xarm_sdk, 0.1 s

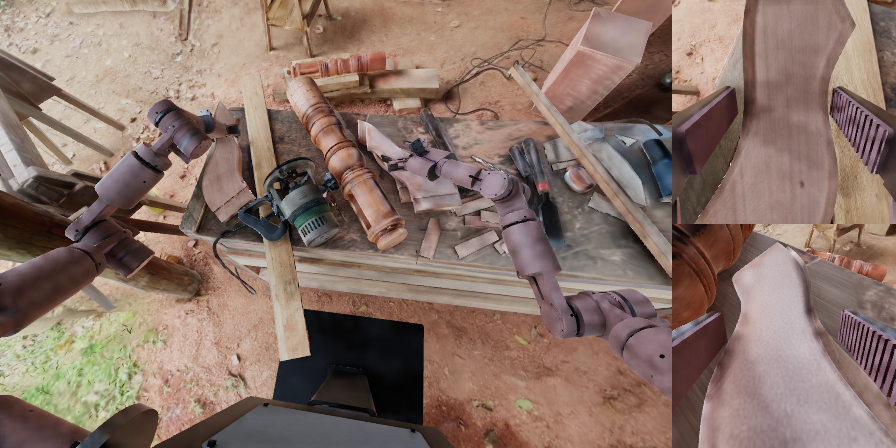R 664 -76 73, 63 56 -54, 66 -75 0, 73. L 660 440 97, 53 18 -83, 31 -95 -1, 65. Camera 143 -14 740, 38 11 -92, 13 -99 -7
right.set_servo_cartesian([664.0, -75.7, 72.5, -179.7, -57.3, 41.4])
right.set_gripper_position(767)
left.set_servo_cartesian([659.6, 439.7, 97.2, -179.5, -34.1, 17.5])
left.set_gripper_position(677)

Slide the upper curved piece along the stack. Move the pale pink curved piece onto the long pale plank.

right.set_servo_cartesian([661.0, -78.0, 72.5, -179.9, -57.3, 41.6])
right.set_gripper_position(850)
left.set_servo_cartesian([648.0, 436.5, 134.5, -178.9, -44.3, 16.7])
left.set_gripper_position(262)
